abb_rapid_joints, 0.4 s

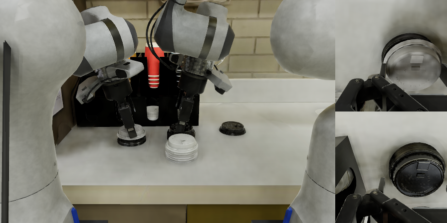R joints 4 14 21 -145 27 164 -87, 429 -13 39, 2 24 -97, -100 9 0, 87. L joints -22 9 7 -153 -48 162 106, 414 132 29, 7 -22 -97, 97 25 1, 77. Camera -322 14 352, 94 1 -34, 1 -100 -1
T_ROB_R: MoveAbsJ [3.7,14.0,21.3,-145.2,26.9,164.2,-87.4], vmax, fine, tool0;
T_ROB_R: g_MoveTo 86.9;
T_ROB_L: MoveAbsJ [-22.1,8.6,7.3,-152.7,-48.1,162.3,105.7], vmax, fine, tool0;
T_ROB_L: g_MoveTo 77.2;

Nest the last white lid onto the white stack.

T_ROB_R: MoveAbsJ [0.2,5.1,19.9,-148.8,29.5,157.6,-93.1], vmax, fine, tool0;
T_ROB_R: g_MoveTo 87.6;
T_ROB_L: MoveAbsJ [-23.5,-6.3,6.5,-159.0,-30.9,155.4,89.7], vmax, fine, tool0;
T_ROB_L: g_MoveTo 37.6;
